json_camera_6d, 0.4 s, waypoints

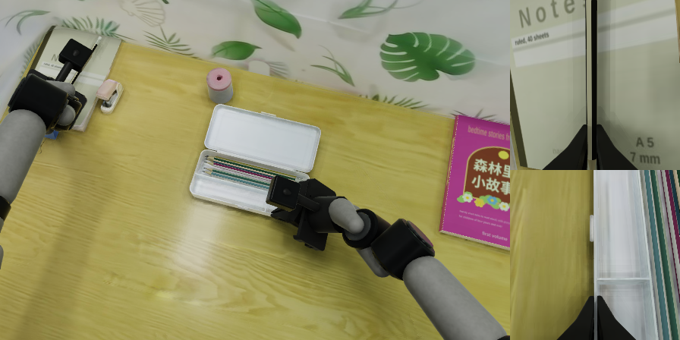R 40 78 804, -68 8 72, 26 -90 34, 2. L -370 -131 879, -23 -13 96, 84 47 27, 6. Camera 804, 0 -35 -94
{"right": {"position": [0.040, 0.078, 0.804], "rotation": [-0.682, -0.420, -0.599, 0.257, -0.904, 0.341], "gripper": 0.002}, "left": {"position": [-0.370, -0.131, 0.879], "rotation": [0.490, -0.872, 0.005, 0.840, 0.474, 0.266], "gripper": 0.006}}

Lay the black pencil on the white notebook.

{"right": {"position": [0.040, 0.078, 0.804], "rotation": [-0.683, -0.421, -0.597, 0.259, -0.904, 0.341], "gripper": 0.000}, "left": {"position": [-0.369, -0.131, 0.881], "rotation": [0.493, -0.870, -0.003, 0.842, 0.477, 0.253], "gripper": 0.002}}
